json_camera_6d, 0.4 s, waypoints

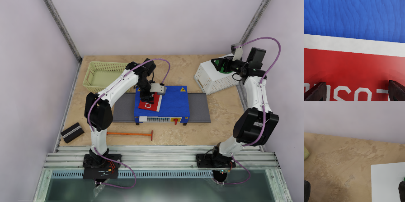R 357 -218 877, -49 -48 73, 87 -22 44, 88. L 3 -20 926, 35 50 79, -9 86 -50, 61. Camera 949, -1 -50 -87
{"right": {"position": [0.357, -0.218, 0.877], "rotation": [0.050, -0.847, -0.529, 0.870, -0.223, 0.439], "gripper": 0.088}, "left": {"position": [0.003, -0.020, 0.926], "rotation": [0.931, -0.105, -0.350, -0.093, 0.858, -0.504], "gripper": 0.061}}

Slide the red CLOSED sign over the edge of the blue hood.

{"right": {"position": [0.357, -0.218, 0.877], "rotation": [0.050, -0.847, -0.530, 0.870, -0.224, 0.439], "gripper": 0.088}, "left": {"position": [0.017, -0.041, 0.895], "rotation": [0.908, -0.135, -0.396, -0.084, 0.869, -0.488], "gripper": 0.060}}
